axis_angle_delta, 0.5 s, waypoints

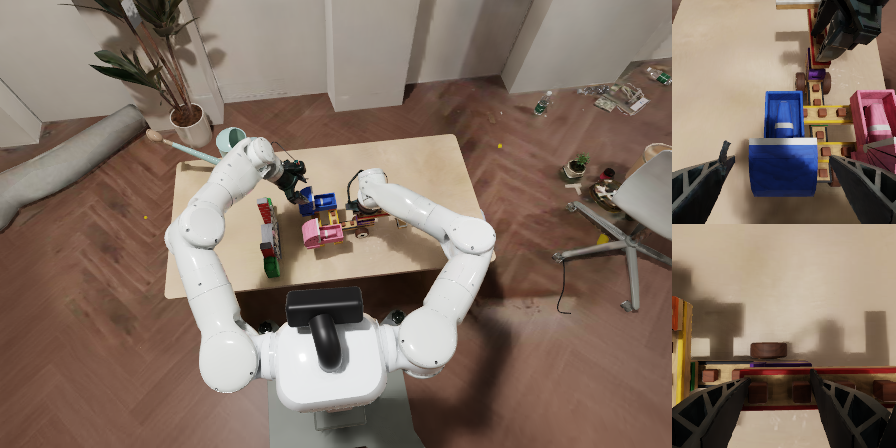R 513 -146 135, 26 3 -97, 11 -99 0, 45. L 560 61 223, 5 -50 -87, -99 -10 0, 75. Camera -138 -21 1304, 46 -1 -89, -6 -100 -2

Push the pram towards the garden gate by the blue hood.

right position: -0.1 0.0 -0.4; rotation: 0.02 0.75 0.66 0.1; gripper: 0.0
left position: 0.0 0.0 0.0; gripper: 7.6
